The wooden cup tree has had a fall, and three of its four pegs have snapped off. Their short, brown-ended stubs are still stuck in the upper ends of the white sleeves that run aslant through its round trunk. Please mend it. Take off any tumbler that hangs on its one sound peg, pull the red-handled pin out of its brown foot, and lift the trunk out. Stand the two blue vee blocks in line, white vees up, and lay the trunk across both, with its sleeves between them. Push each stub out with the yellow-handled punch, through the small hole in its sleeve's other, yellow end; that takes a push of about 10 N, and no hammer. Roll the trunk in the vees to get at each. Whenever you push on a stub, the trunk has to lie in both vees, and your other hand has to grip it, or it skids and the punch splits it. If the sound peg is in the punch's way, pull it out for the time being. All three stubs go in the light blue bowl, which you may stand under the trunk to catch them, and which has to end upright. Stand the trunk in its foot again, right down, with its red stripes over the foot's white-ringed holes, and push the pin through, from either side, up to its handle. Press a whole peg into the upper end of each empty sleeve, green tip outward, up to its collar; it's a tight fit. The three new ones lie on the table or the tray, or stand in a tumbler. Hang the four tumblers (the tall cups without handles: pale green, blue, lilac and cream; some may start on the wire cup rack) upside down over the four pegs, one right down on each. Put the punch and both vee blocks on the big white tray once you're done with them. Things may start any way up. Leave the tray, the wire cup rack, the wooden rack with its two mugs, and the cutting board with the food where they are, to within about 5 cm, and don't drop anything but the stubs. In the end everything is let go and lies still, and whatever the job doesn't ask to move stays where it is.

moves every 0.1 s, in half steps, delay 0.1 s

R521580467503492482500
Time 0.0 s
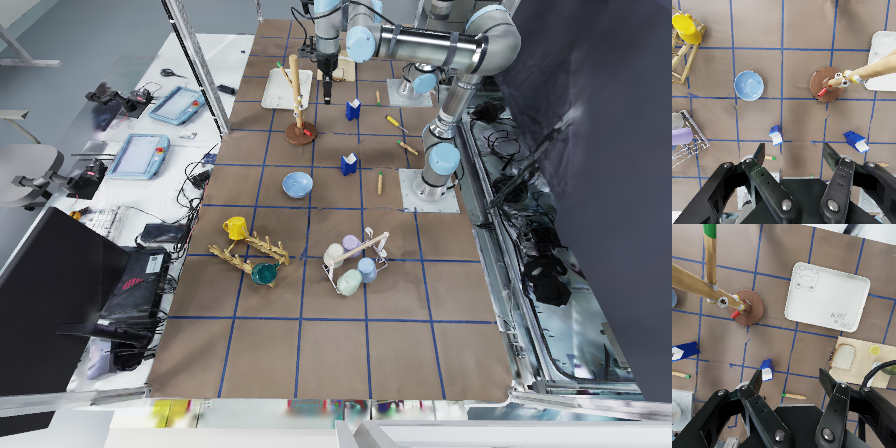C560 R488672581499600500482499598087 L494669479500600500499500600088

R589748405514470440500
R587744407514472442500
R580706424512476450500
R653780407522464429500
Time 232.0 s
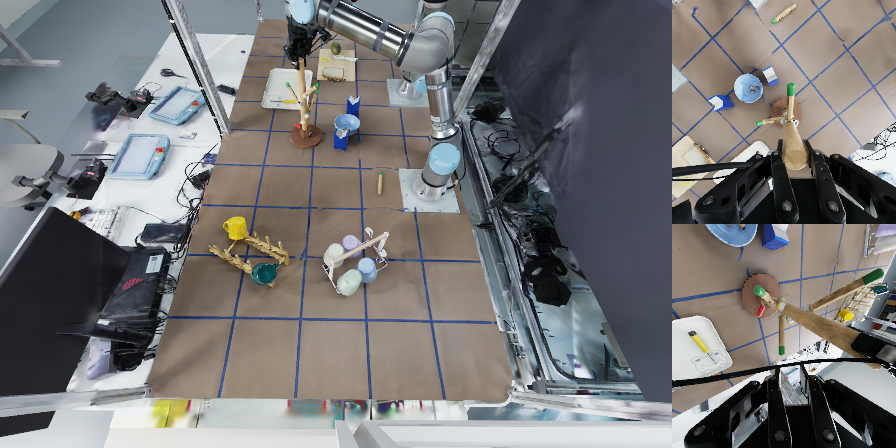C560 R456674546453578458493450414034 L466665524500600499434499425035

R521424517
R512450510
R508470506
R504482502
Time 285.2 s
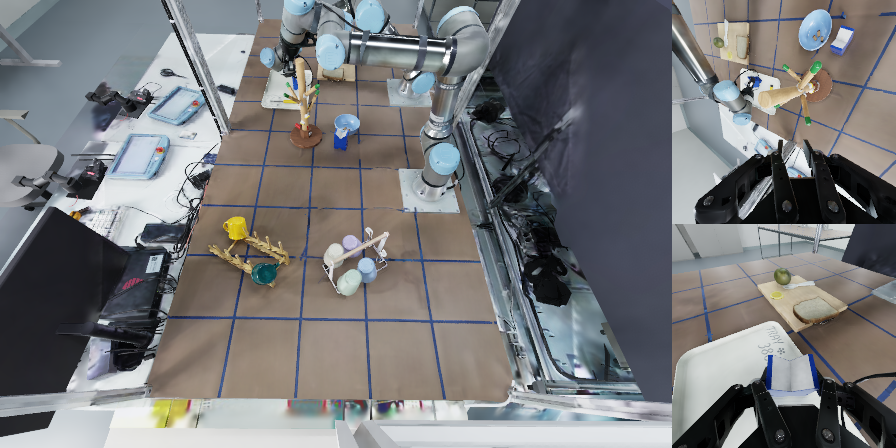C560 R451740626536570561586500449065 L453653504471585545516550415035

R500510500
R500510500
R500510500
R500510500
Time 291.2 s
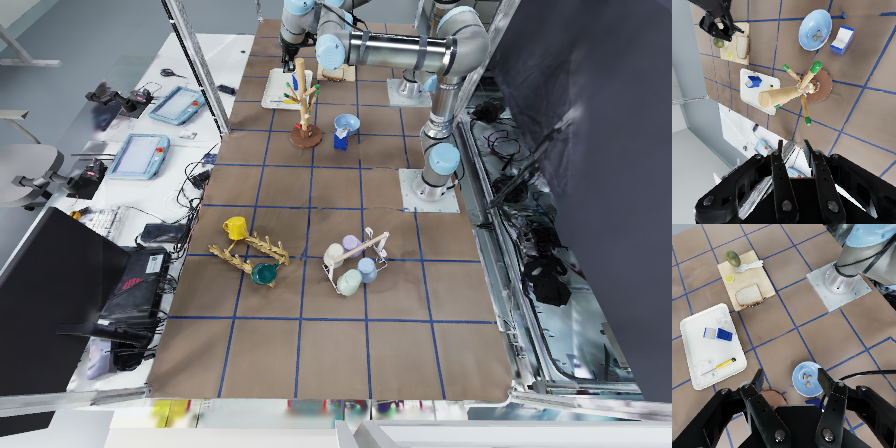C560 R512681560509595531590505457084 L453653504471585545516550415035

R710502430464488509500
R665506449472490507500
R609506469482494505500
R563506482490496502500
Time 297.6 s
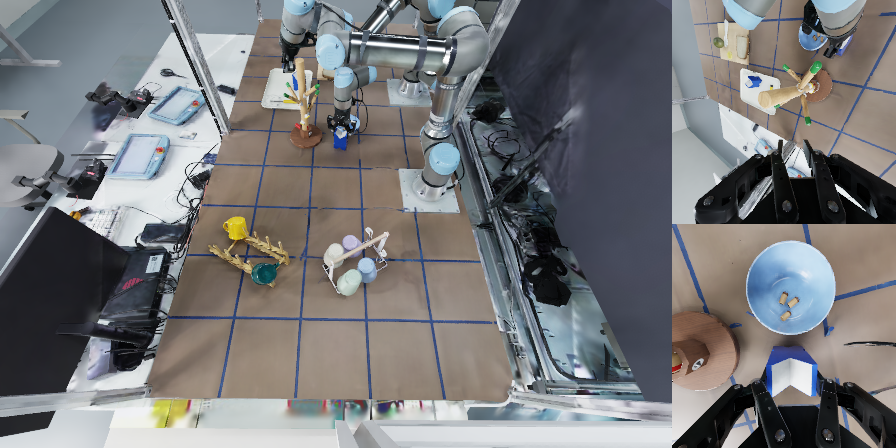C560 R511742508500600500597500475066 L453653504471585545516550415035

R492414508
R484380514
R465362539
R448352562
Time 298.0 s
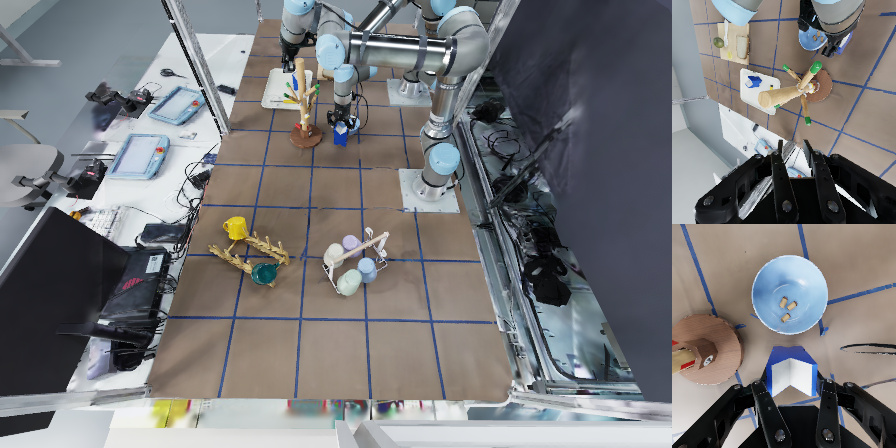C560 R510735509500600501597500475066 L453653504471585545516550415035

R434350578
R446384566
R442384572
R438384576
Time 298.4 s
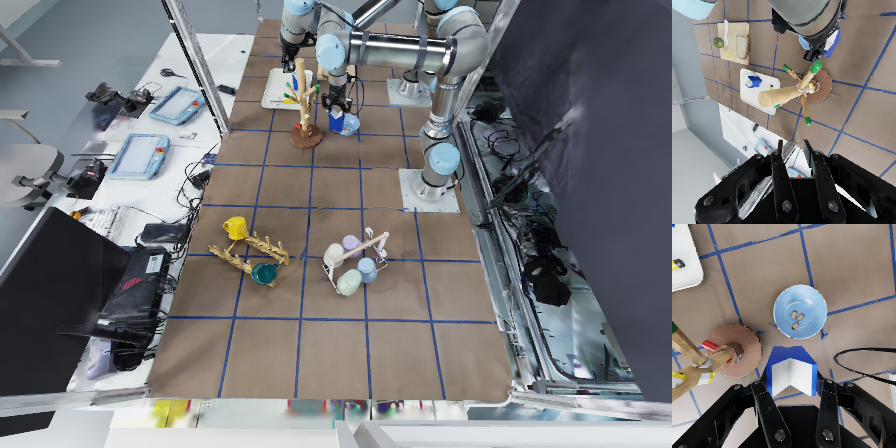C560 R504718516500600501597500475066 L453653504471585545516550415035

R431372586
R425362592
R442390574
R440388576
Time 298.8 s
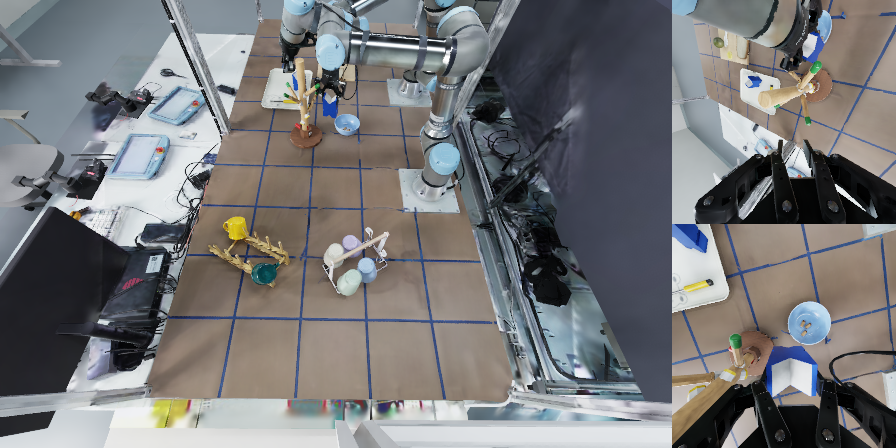C560 R496705526500600501597500475066 L453653504471585545516550415035

R438384578
R431372586
R425362592
R442390574
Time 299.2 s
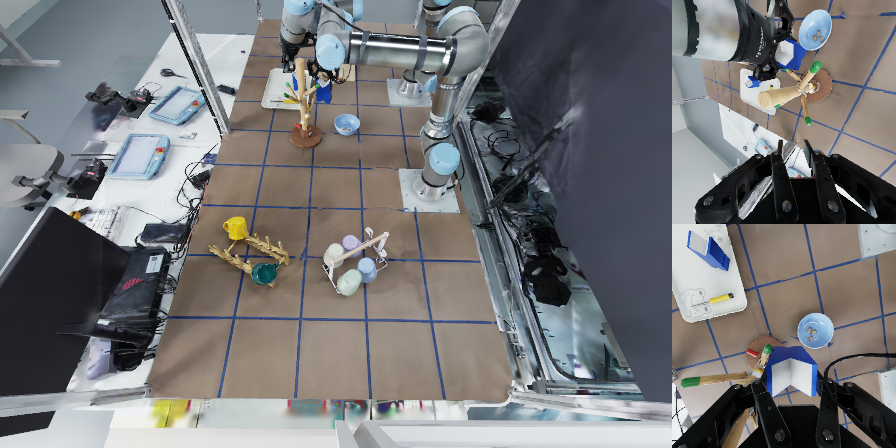C560 R488691535500600501597500475066 L453653504471585545516550415035

R440388576
R442392574
R438388578
R444400572
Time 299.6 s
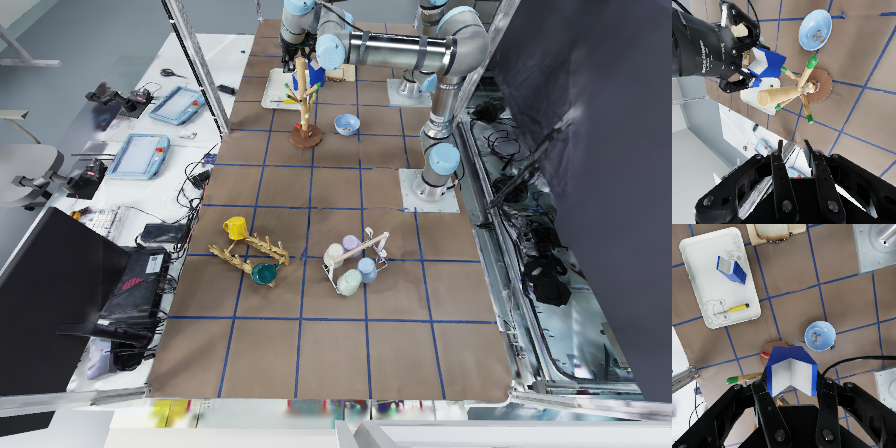C560 R481677544500600501597500475066 L453653504471585545516550415035

R450410564
R465438545
R479460529
R488478516
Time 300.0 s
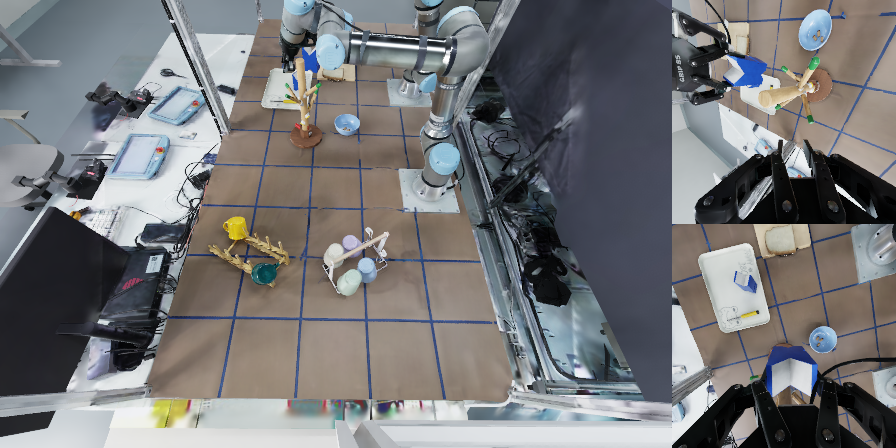C560 R475668551500600501597500475066 L453653504471585545516550415035

R494488508
R498492504
R498496502
hold
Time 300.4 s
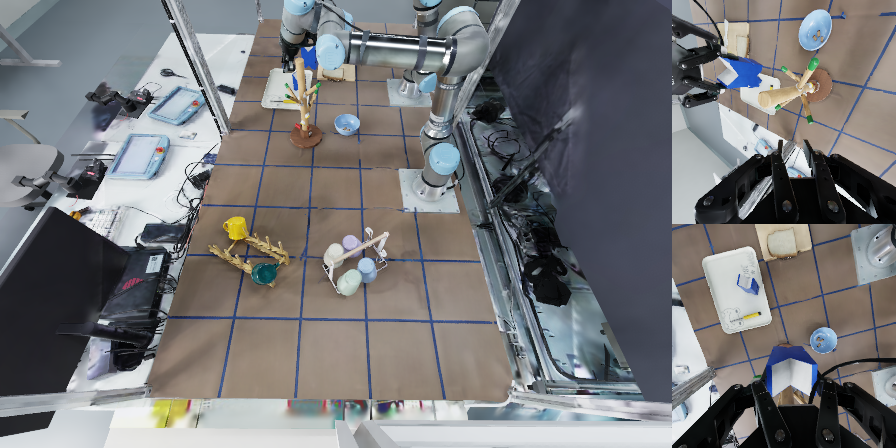C560 R474665553500600501597500475066 L453653504471585545516550415035

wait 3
R478518513500506500490
R415564549498524500490
R333632607498548500490
R345624603498544500490
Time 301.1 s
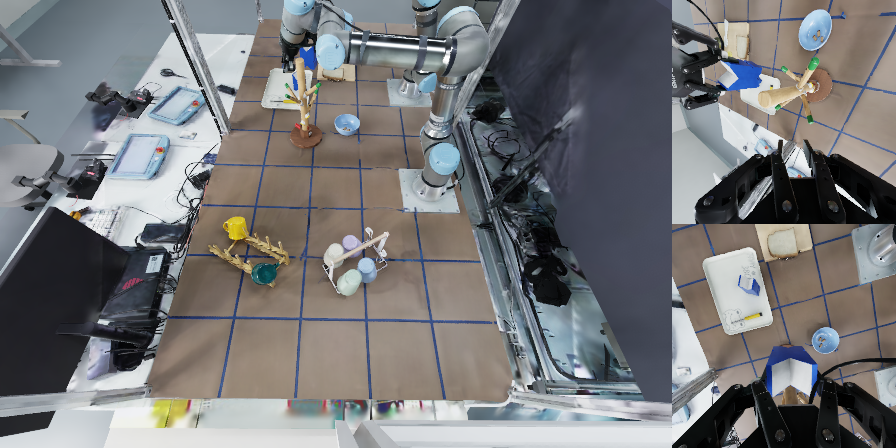C560 R470667555500600501596500472066 L453653504471585545516550415035

R289686664498564500490
R336646635500550500490
R298706702500568500490
R349664663500552500490
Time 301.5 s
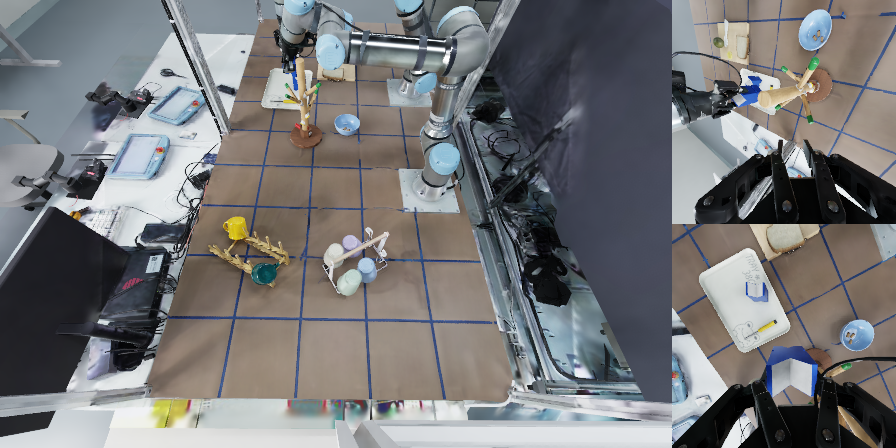C560 R448686571500600500587500451065 L453653504471585545516550415035

R390624625500540500490
R373672678500552500490
R404634641500540500490
R384690704498556500490
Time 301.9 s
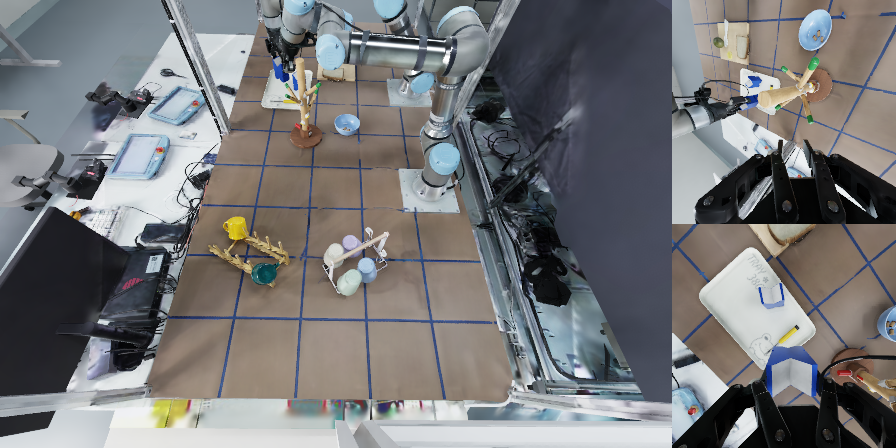C560 R431705590501600501575500434065 L453653504471585545516550415035

R413650663498544500490
R416670687498550500490
R435648662500544500490
R454610621500532500490
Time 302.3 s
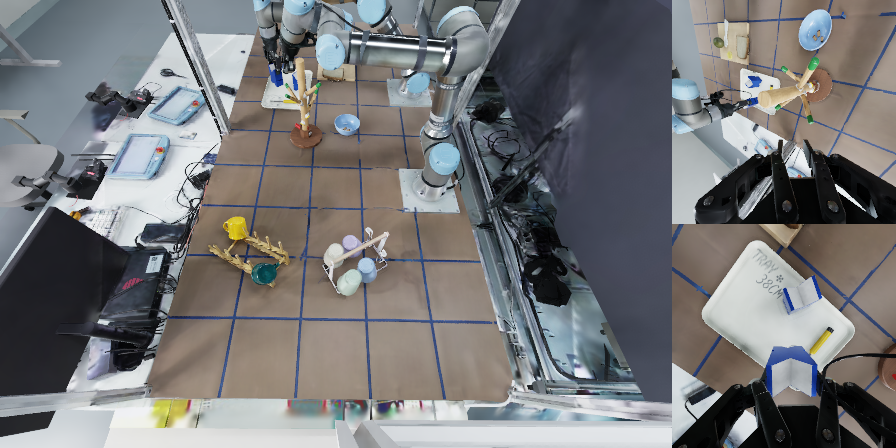C560 R420723609501600500562500421065 L453653504471585545516550415035

R472572579500522500490
R485540544500512500490
R493520522
R496508510
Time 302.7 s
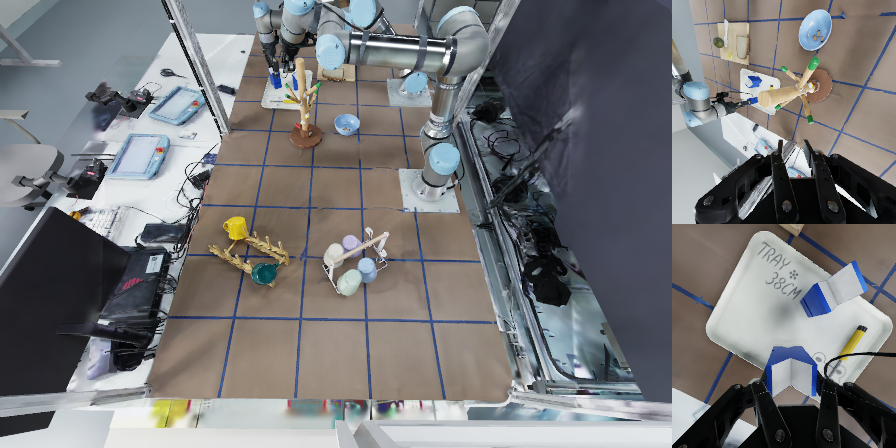C560 R415736624501600500551499414065 L453653504471585545516550415035

R496504504
hold
hold
hold
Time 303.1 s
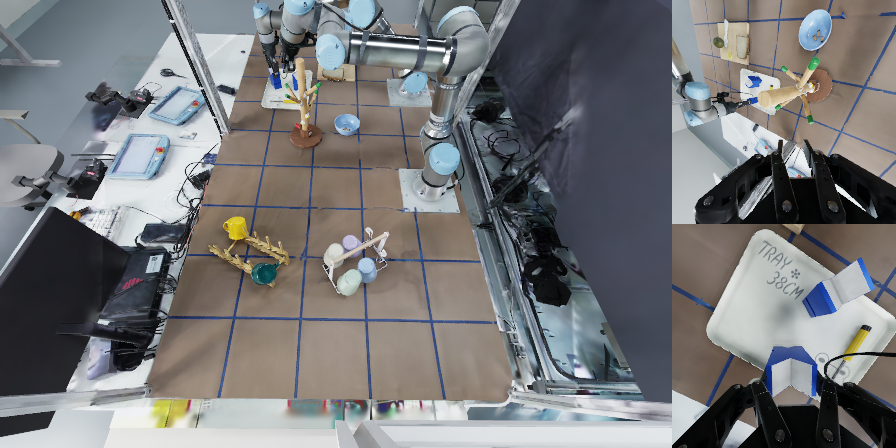C560 R414737625501600500550500413065 L453653504471585545516550415035

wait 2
R502500498
R502502498
R502504498
R502506498
R502508500
R500508500
R500510500
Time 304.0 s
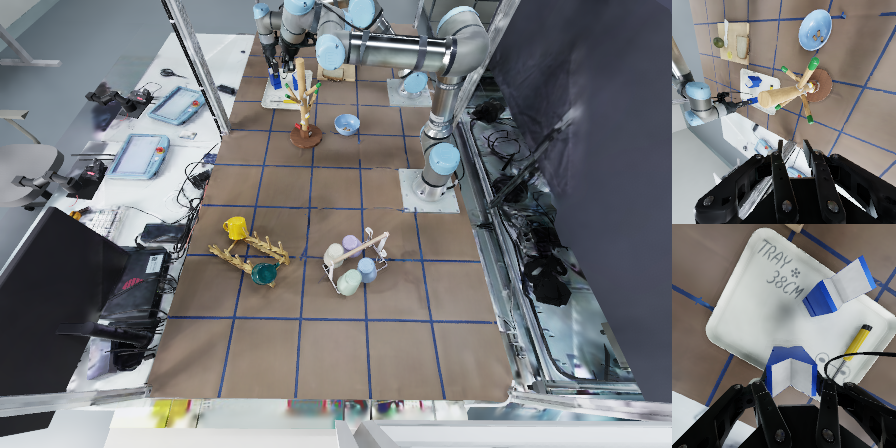C560 R414737624501600500550500413065 L453653504471585545516550415035

R500510500
R502512500
R502512500
R502512500
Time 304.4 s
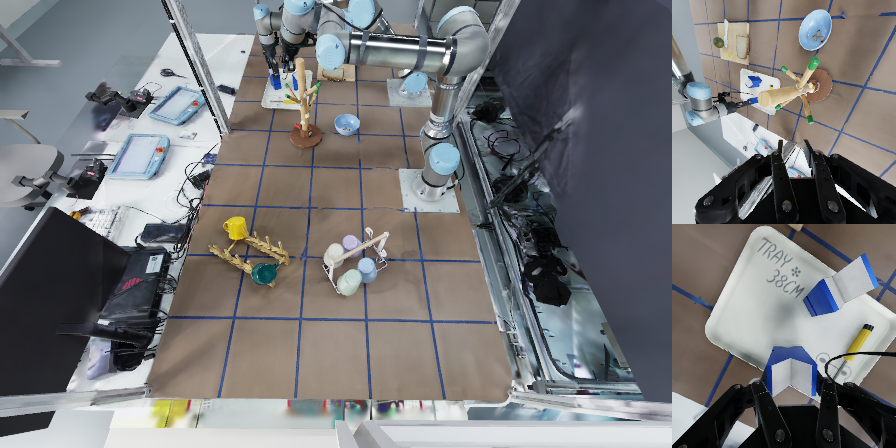C560 R414738624501600500550500413065 L453653504471585545516550415035

R502512500
R502512500
R502512500
R500512500
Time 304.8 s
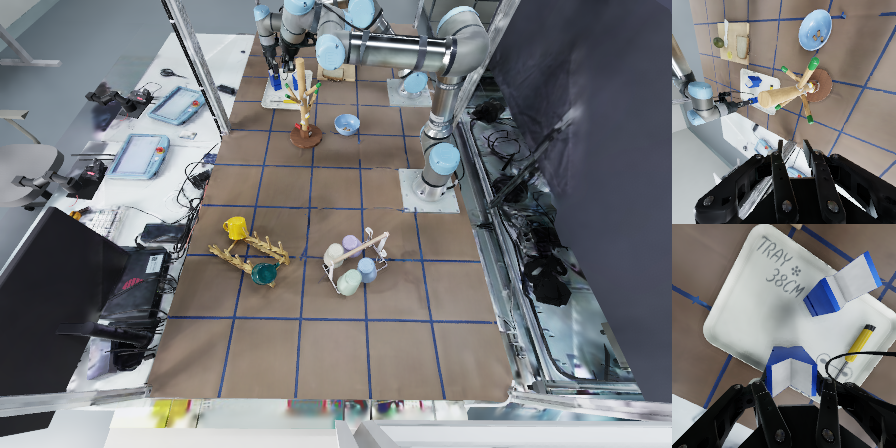C560 R414739624501600500550500413065 L453653504471585545516550415035

R500510500
R500510500
R502510500
R502512500
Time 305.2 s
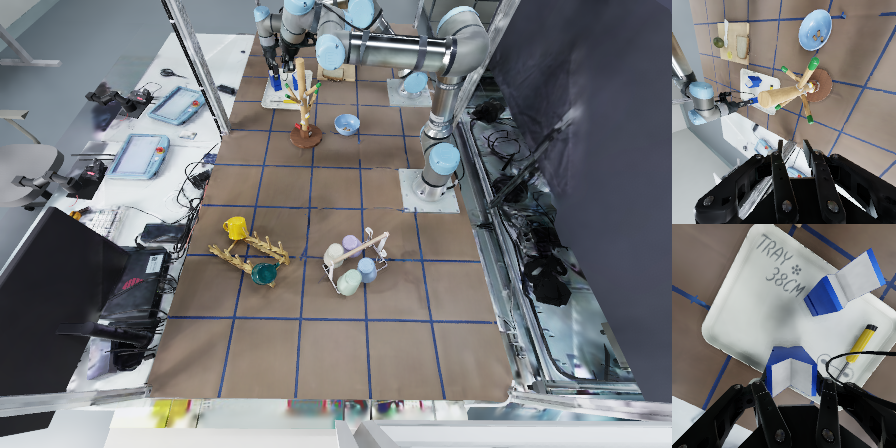C560 R414740624501600500550500413065 L453653504471585545516550415035

R502512500
R502510500
R500510500
R500510500
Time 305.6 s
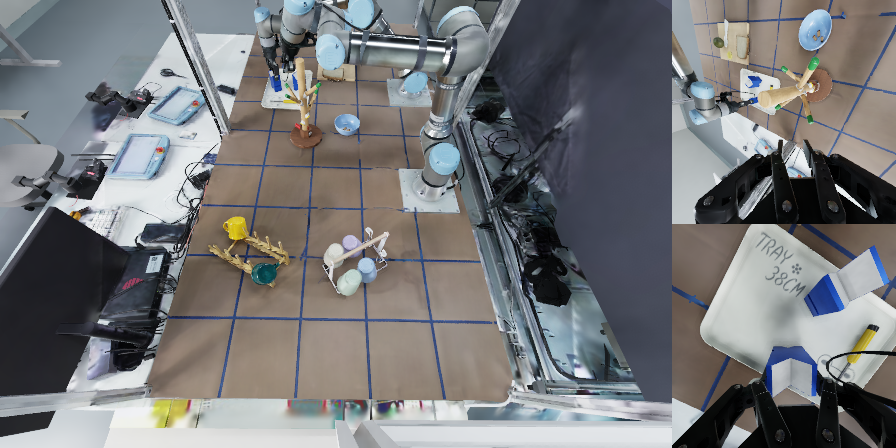C560 R414741624501600500550500413065 L453653504471585545516550415035

R500510500
R500510500
R502512500
R500500500
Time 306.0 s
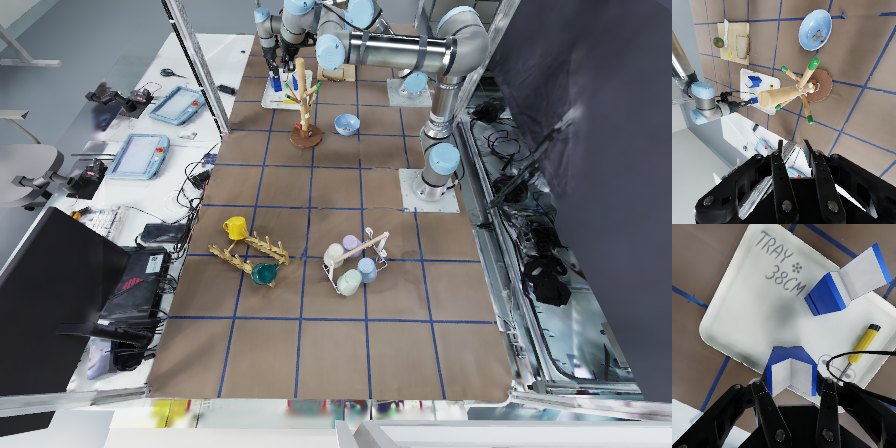C560 R414741624500600500550500413066 L453653504471585545516550415035

hold
R502498500
R502496500
R502496500
R502498500500500500518
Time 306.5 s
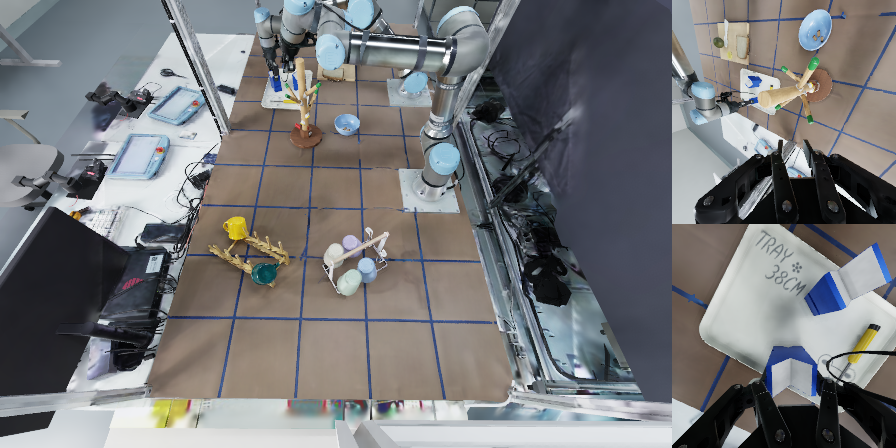C560 R414741624501600500550500413066 L453653504471585545516550415035

R500498500500500500518
R500498500500500500518
R500498500500500500518
R500498500500500500515
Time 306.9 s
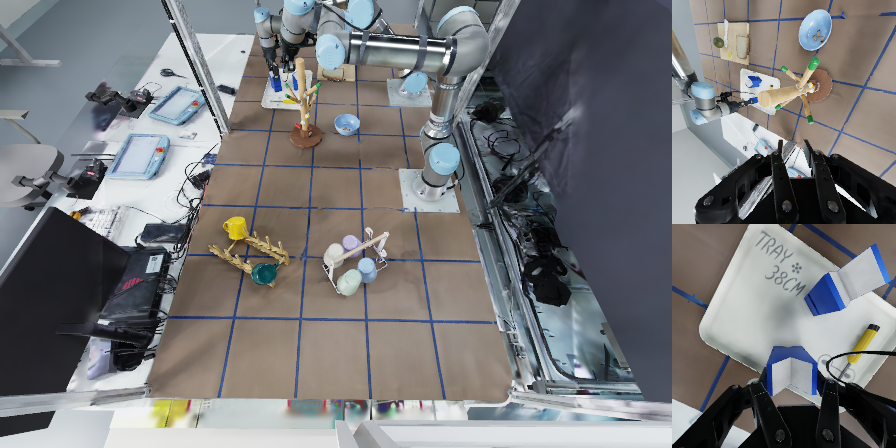C560 R414741624501600500550500413076 L453653504471585545516550415035

hold
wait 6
R500478500
R500460500
R500424500
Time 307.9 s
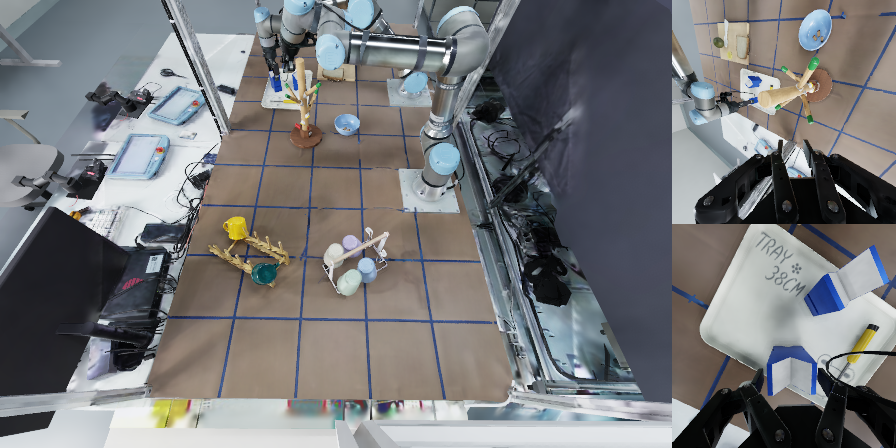C560 R414740624501600500550500413083 L453653504471585545516550415035

R500396500
R500370500
R500352500
R500348500
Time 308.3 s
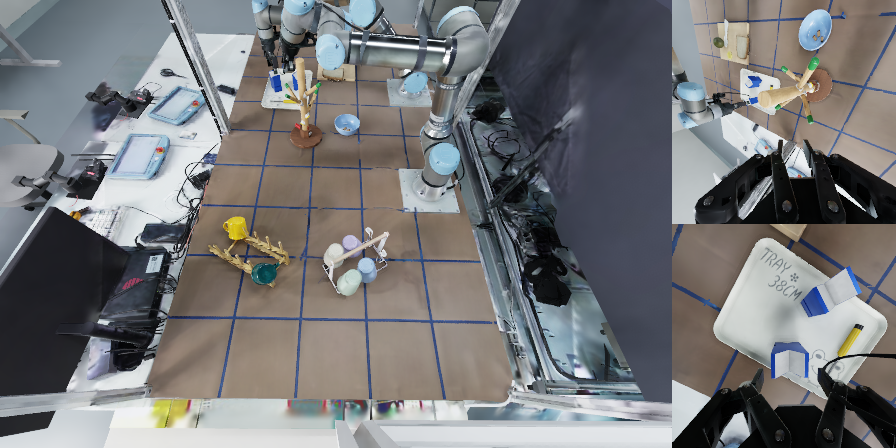C560 R414729624501600500550500413083 L453653504471585545516550415035

R502350500
R502372500
R502392500
R502426500
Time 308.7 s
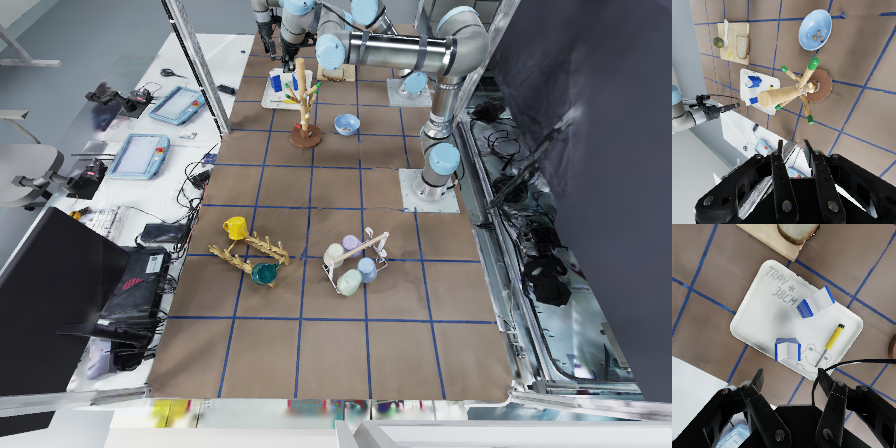C560 R414711624501600500550500413083 L453653504471585545516550415035

R500454500
R500476500
R500488500
hold
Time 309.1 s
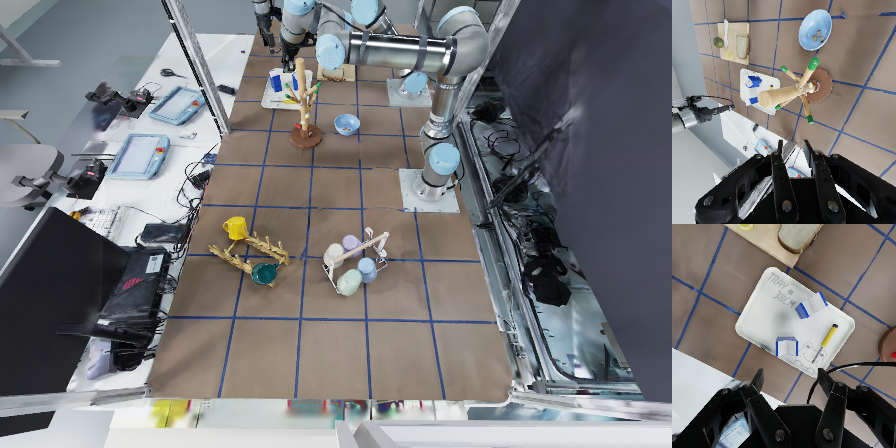C560 R414704624501600500550500413083 L453653504471585545516550415035

hold
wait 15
L495510476498496500500
L487536414490484500500
L481574319478466501500
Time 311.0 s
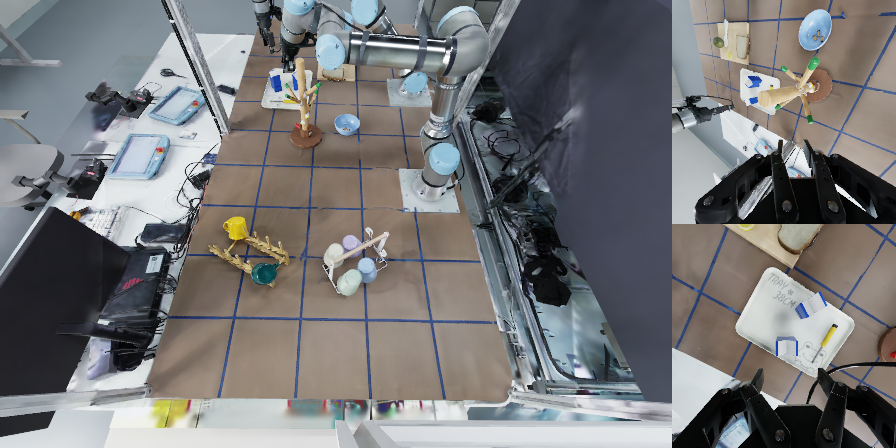C560 R414704624501600500550500413083 L453653503471585544516550415035

L487614208464444501500
L492600242468450501500
L500576302476462501500
L524594245468450499500
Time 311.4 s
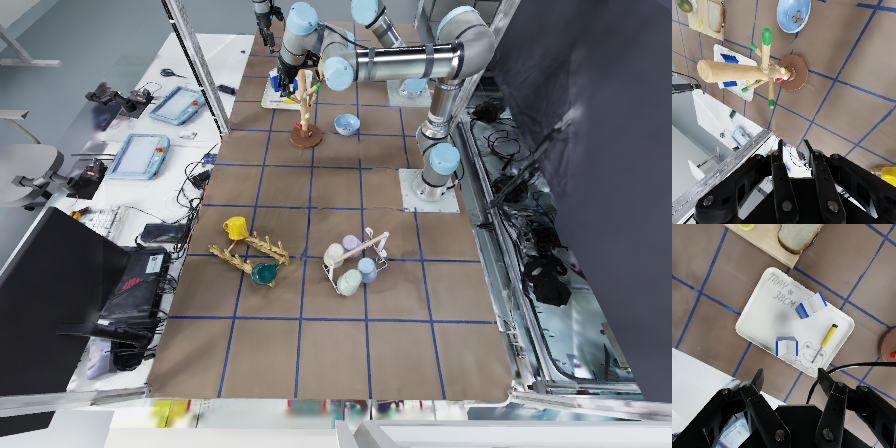C560 R414704624501600500550500413083 L451663480465588531529542414035

L524572303476460499500
L565608200462438495500
L559586260470450497500
L614612180458432493500
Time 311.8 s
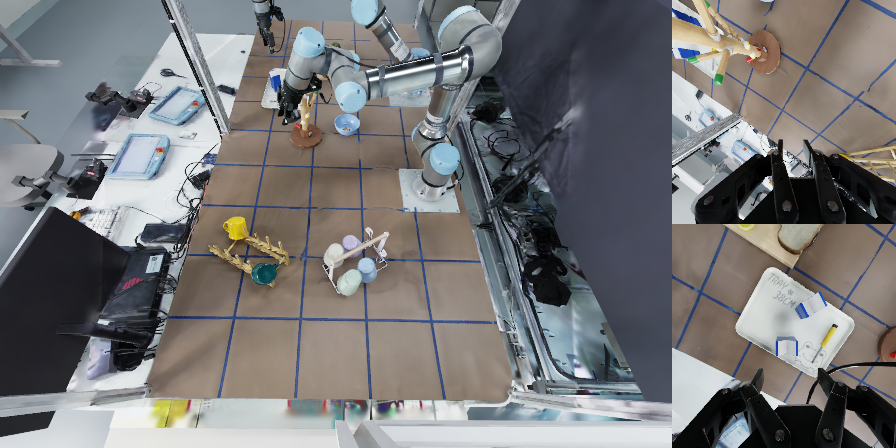C560 R414704624501600500550500413083 L454675449461591511548530417035

L599586253468446495500
L581562317476460495500
L631580270468444493500
L607560325476456493500
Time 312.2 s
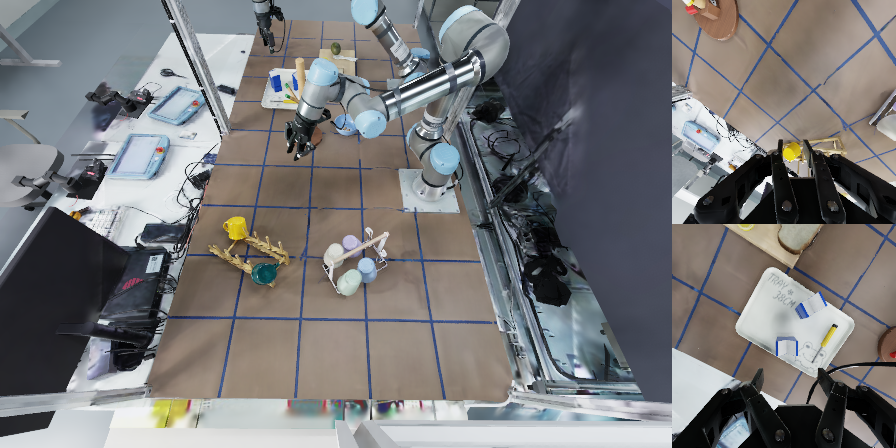C560 R414704624501600500550500413083 L465685418463592489566518427035

L677584263464438489500
L647564318472450491500
L700574292466438489500
L657554347474452491500
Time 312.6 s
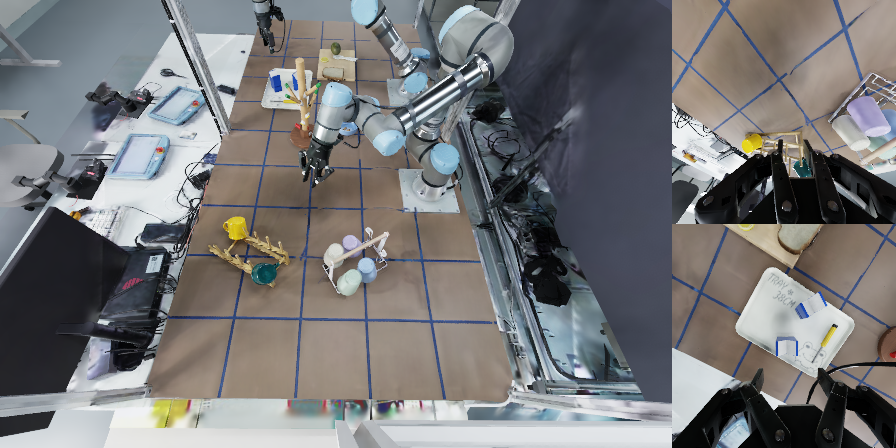C560 R414704624501600500550500413083 L482694393471591470581507442035

L691558342470446489500
L696554362472446489500
L675546387476454489500
L630532422482466493500
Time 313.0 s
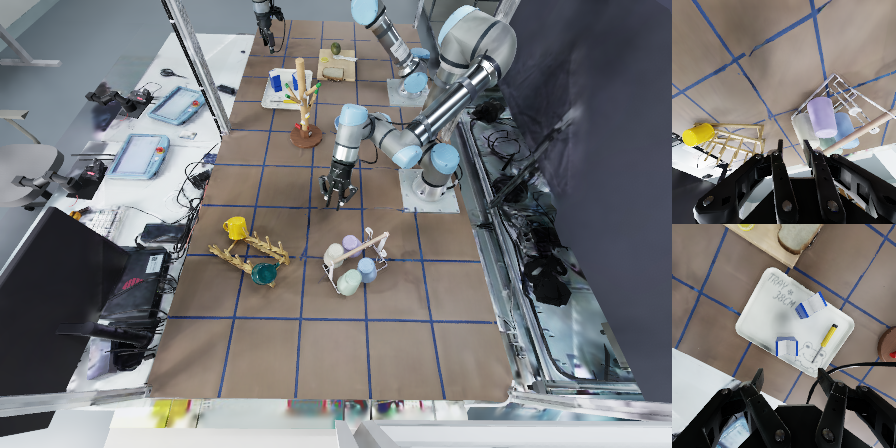C560 R414704624501600500550500413083 L504702374484587454592497461035

L581518456488480494500
L543510477494488498500
L522504489496494498500
L510502496
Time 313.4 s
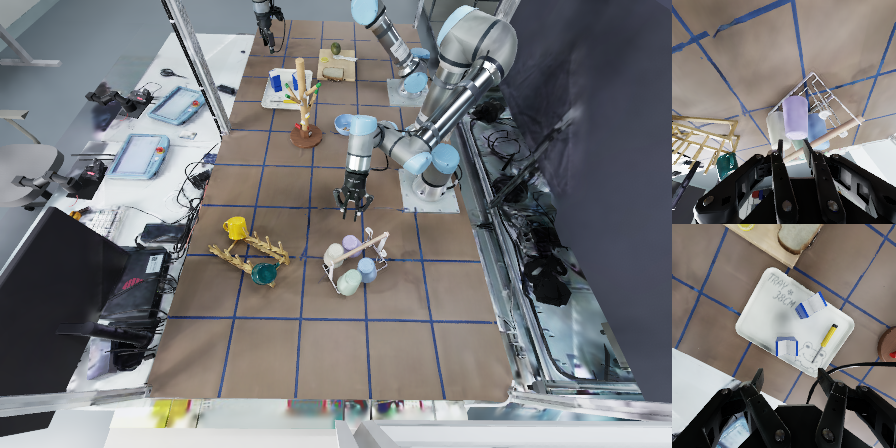C560 R414704624501600500550500413083 L516705366492585447596492472035

L504500498
hold
hold
hold
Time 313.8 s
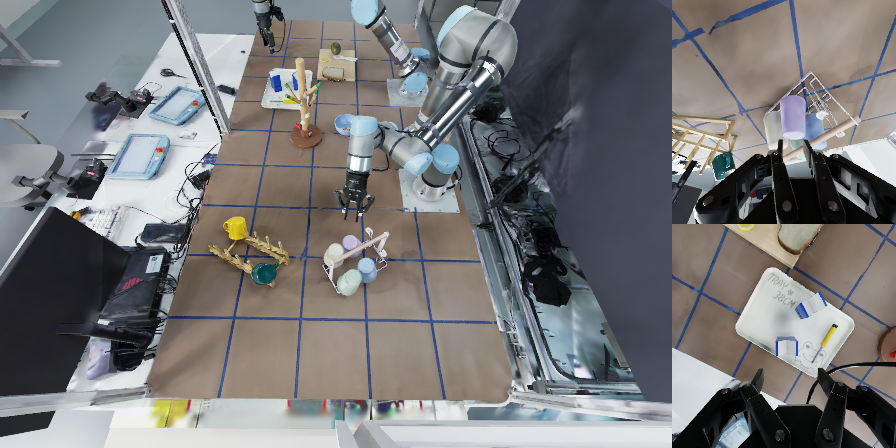C560 R414704624501600500550500413083 L517705366493584447596491473035

hold
L500510494500502500540
L502520486500502500540
L503528480498502498540
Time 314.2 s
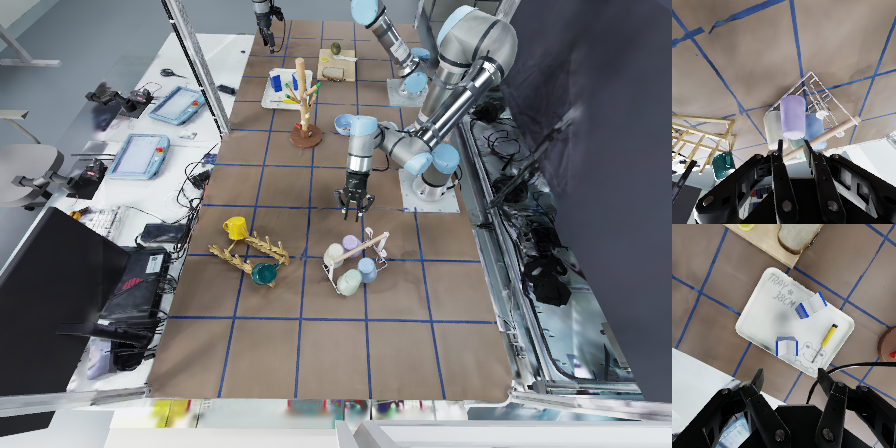C560 R414704624501600500550500413083 L517705366492584446596492473035

L503530478498500498540
L505532476498500498527
L505534474498500498513
L507538474
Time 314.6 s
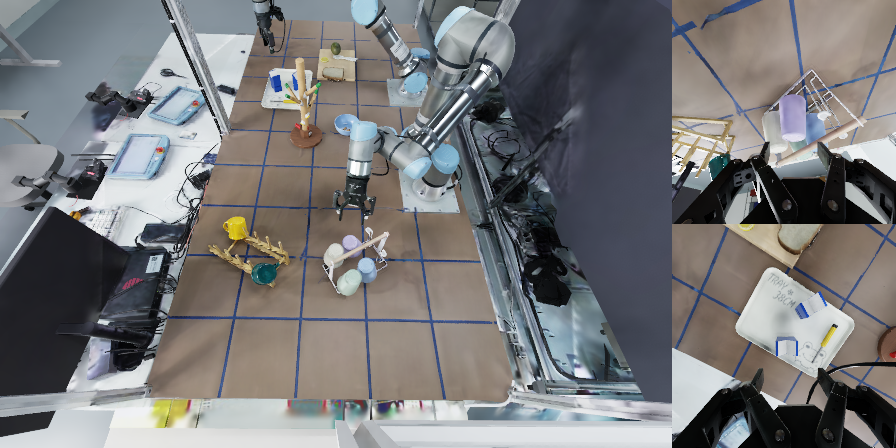C560 R414704624501600500550500413083 L517708363493584446596491473075

L507540472498500498500
L507542472
L505540472496500498500
L505542470
